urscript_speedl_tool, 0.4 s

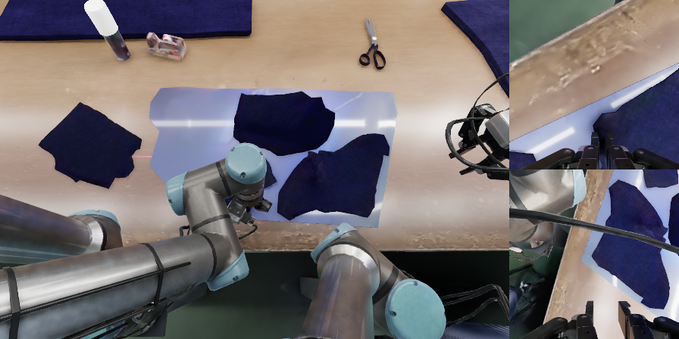R 391 421 188, 0 100 0, -29 0 96, 30. L -12 729 185, 0 100 0, -87 0 48, 9. Camera 756, 0 93 38, 100 0 0

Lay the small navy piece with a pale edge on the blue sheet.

speedl(in_tool([0.000, 0.000, 0.000, 0.00, 0.00, 0.00]), a=5) # right
rq_move(168) # right
speedl(in_tool([0.000, 0.002, 0.000, 0.00, 0.00, 0.00]), a=5) # left
rq_move(254) # left
